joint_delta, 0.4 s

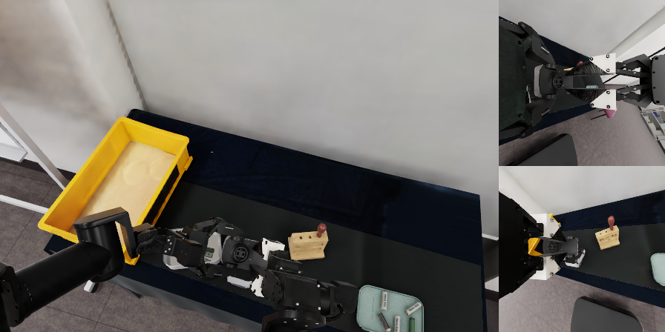R joints -14 -11 56 -107 -121 -50 -62, 446 89 201, 38 37 -85, -90 -4 -43, 33. L joints -27 43 -63 -61 5 -32 -28, 450 128 192, 31 -78 -55, -90 -5 -43, 76. Camera 179 20 1058, 51 17 -84, 31 -95 0

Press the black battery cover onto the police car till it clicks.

R489485516477501478489499 L500500500500500498500460
